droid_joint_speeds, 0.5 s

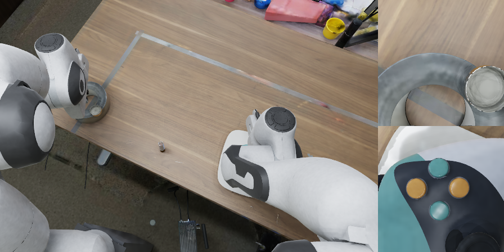R joints 10 19 9 -137 -8 156 127, 467 -80 80, 0 0 -100, -84 -55 0, 67. L joints 23 15 6 -140 -4 155 141, 417 495 95, 0 0 -100, -89 -46 0, 18. Camera 139 -5 1010, 33 15 -93, 42 -91 0

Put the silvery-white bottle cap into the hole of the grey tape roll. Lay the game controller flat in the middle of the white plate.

[0.05, 0.17, -0.06, 0.04, -0.05, 0.14, 0.04, 0.28, -0.07, 0.01, -0.03, -0.12, 0.00, 0.13, -0.09, 0.79]
